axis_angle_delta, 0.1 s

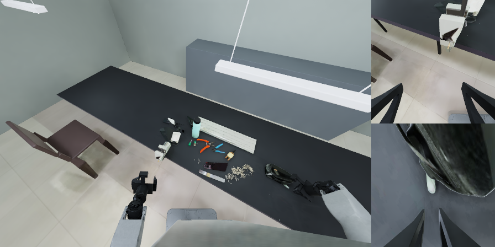R 270 -661 33, 11 8 -99, 63 -78 0, 20. L 328 299 136, 78 7 -62, -1 -99 -13, 89. Base. Camera 158 61 916, 60 0 -80, 0 -100 0

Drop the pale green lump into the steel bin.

right position: 0.7 0.4 -0.8; rotation: -0.97 -0.19 0.15 0.3; gripper: 2.1
left position: 0.0 0.0 0.0
base: 0.0 0.0 0.0
